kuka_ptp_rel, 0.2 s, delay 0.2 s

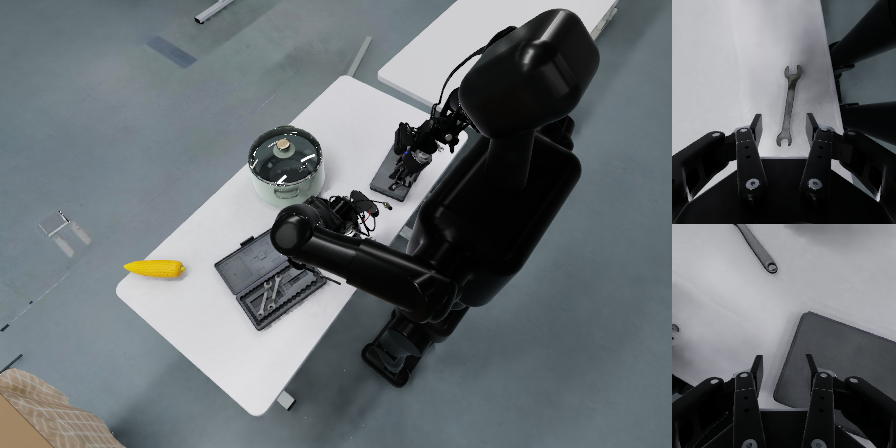R joints 88 -40 -35 115 -63 7 -28, 314 -167 93, 33 22 -92, 56 -83 0, 43. L joints -86 13 30 -91 111 -24 -14, 277 59 53, -2 -29 -96, -99 11 -1, 49. Camera -53 507 1113, 34 -37 -86, -75 -66 -1

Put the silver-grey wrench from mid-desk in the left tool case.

R: GRIP(43.6)
L: PTP_REL {A1 1.76, A2 -1.67, A3 0.80, A4 2.65, A5 0.99, A6 1.26, A7 -0.25}
L: GRIP(49.6)
